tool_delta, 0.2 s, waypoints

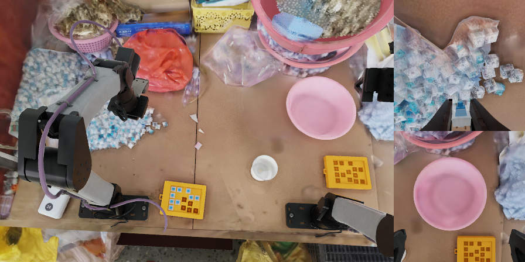R 409 543 288, 2 89 46, 100 0 -4, 90. L -198 775 313, -1 100 -3, 97 0 -23, 14. Camera 842, 0 95 32, 100 0 0

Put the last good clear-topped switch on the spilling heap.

R500500500500500500500 L499452512500502517495
